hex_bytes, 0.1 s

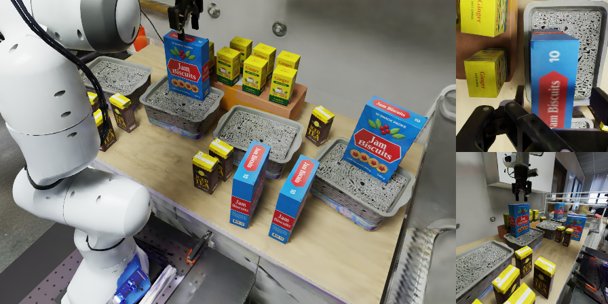R -107 474 924, 1 100 2, -47 2 -88, 74. Camera 790, 2 73 68, 100 -2 0

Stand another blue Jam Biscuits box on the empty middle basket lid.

8AF8447D97FE809896000
